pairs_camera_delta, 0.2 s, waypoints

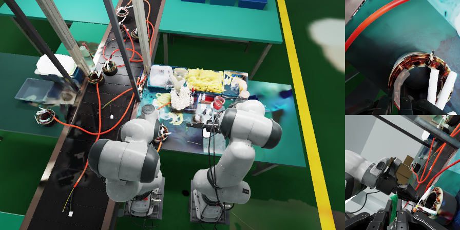R 98 60 1181, -100 -7 3, 3 -3 100, 13. L -120 132 1266, 0 46 89, 82 -51 26, 13. Camera 1278, 1 -46 -89

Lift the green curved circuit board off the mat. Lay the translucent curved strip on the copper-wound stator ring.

R: position x=+0 y=+0 z=+0 rotation rx=+0.1 ry=+0.0 rz=+0.0 grip=-13 | L: position x=-1 y=-4 z=+3 rotation rx=+0.1 ry=-0.8 rz=+0.2 grip=-13
